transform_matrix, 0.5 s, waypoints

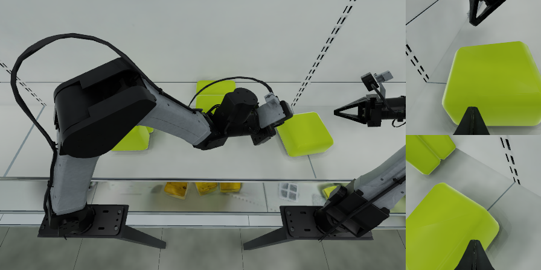R 292 -402 96, 30 82 -49, 73 -53 -44, 0. L 251 -215 98, 29 -90 -32, -95 -25 -16, 0. Camera -83 -3 565, 53 1 -85, 1 -100 -1
right matrix: 0.616 0.729 0.299 0.292 0.227 -0.528 0.819 -0.402 0.754 -0.436 -0.490 0.096; gripper: 0.000
left matrix: -0.066 -0.955 0.290 0.251 -0.349 -0.250 -0.903 -0.215 0.935 -0.161 -0.316 0.098; gripper: 0.000

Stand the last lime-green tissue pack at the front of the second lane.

right matrix: 0.627 0.724 0.289 0.290 0.231 -0.526 0.818 -0.404 0.744 -0.446 -0.497 0.094
left matrix: -0.052 -0.947 0.318 0.257 -0.354 -0.281 -0.892 -0.211 0.934 -0.159 -0.320 0.094
